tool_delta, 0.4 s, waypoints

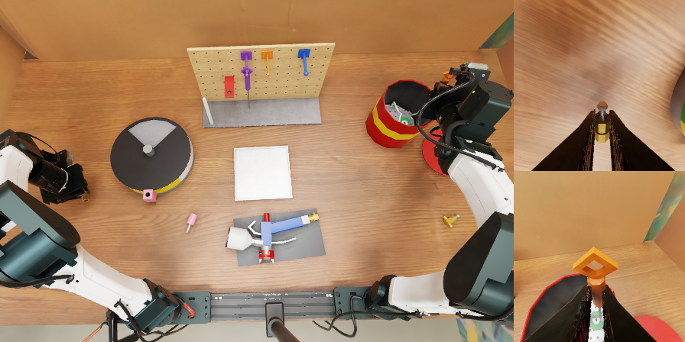R 427 594 417, 20 40 89, 98 -4 -20, 13. L -478 759 209, 3 100 -1, 89 -2 46, 15. Camera 801, -1 94 34, 100 1 0

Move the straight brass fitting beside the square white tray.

R501500500500498500487 L489545459502506518485
